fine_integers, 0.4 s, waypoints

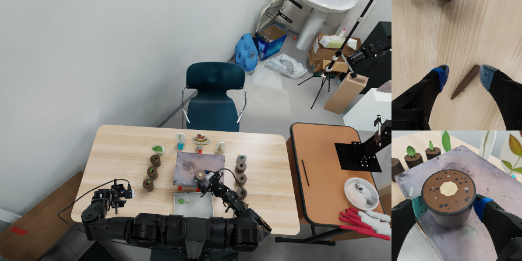R 324 -19 132, 62 73 -29, 76 -65 1, 58. L 218 370 74, 31 -21 -93, -95 -17 -27, 42. Camera -124 15 1309, 52 0 -85, 4 -100 2
32356,-1924,13160,-19852,-9250,-14793,5788,21815,37022,7389,-23047,19928,-5855,4219

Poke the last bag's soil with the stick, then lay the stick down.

32205,-1888,12957,-19973,-9335,-14639,4354,21212,40905,7778,-18967,23813,-870,4216
